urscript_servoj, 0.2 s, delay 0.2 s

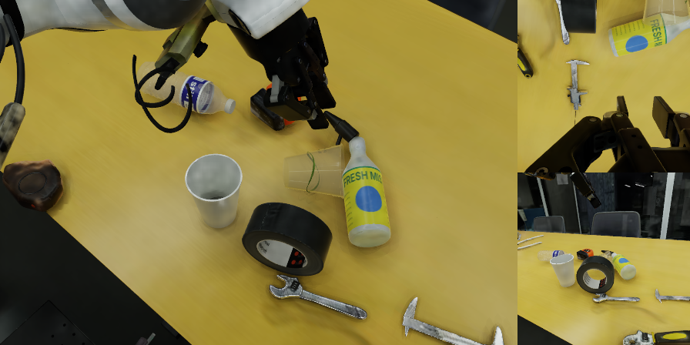R joints -42 -31 53 -124 -4 114 74, 491 73 287, 22 -43 -88, 89 45 1, 32. Camera 124 -171 796, 41 38 -83, 69 -73 0
servoj([-0.7406, -0.5456, 0.9309, -2.1626, -0.0632, 1.9918, 1.3002])
rq_move(162)

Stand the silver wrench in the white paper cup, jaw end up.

servoj([-0.7171, -0.4430, 0.7684, -2.2315, 0.0730, 2.0113, 1.1357])
rq_move(163)
